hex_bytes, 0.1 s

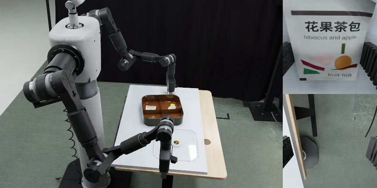R 105 1021 882, 0 100 1, -12 1 -99, 80. L 204 1145 1682, 0 100 0, 6 0 -100, 71. Camera 1159, 0 56 83, 100 0 0

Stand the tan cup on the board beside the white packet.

80080080080080080000080481171A80080080021C
